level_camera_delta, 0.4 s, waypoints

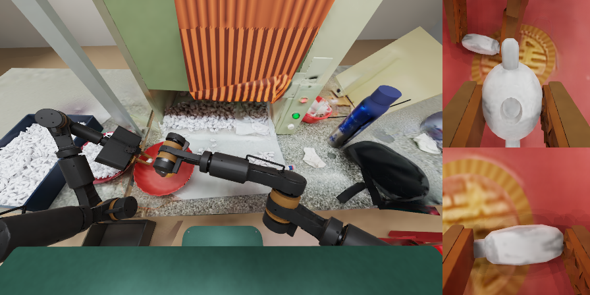R -222 585 293, -35 92 20, 50 1 86, 30. L -295 532 283, 73 67 -13, -17 0 -99, 18. Base. Head 0 57. Camera 610, 0 84 54, 100 1 0

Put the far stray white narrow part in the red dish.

R499500498500500499515 L500500500500500500494 B500500500 E500500
